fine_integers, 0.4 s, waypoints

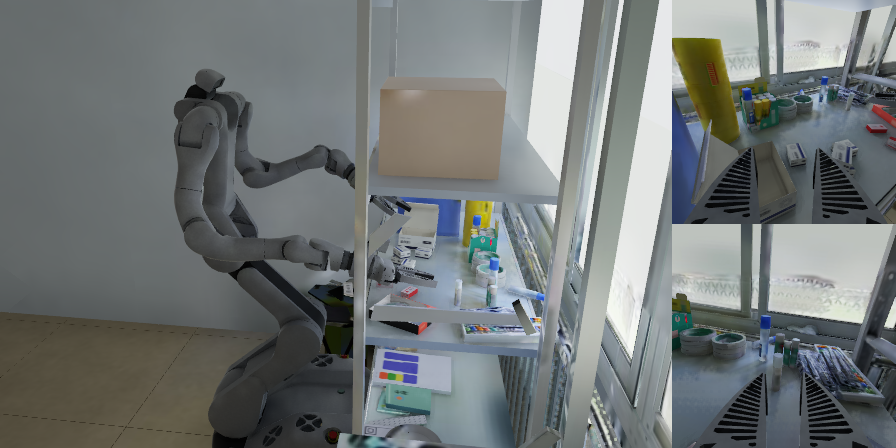R 439 -301 85, 97 7 -25, 10 -99 11, 45. L 359 163 137, 76 -51 -41, -56 -83 0, 78. Base. Camera 308 -1878 828, -9 94 -34, 100 9 0
43915,-30080,8471,24524,2265,19144,4499,35890,16349,13692,22978,-7025,14860,7798,0,0,0

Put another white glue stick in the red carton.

44618,-29080,8314,24468,1210,20492,4592,35899,16336,13690,22990,-7032,14860,7978,-12,-10,-1
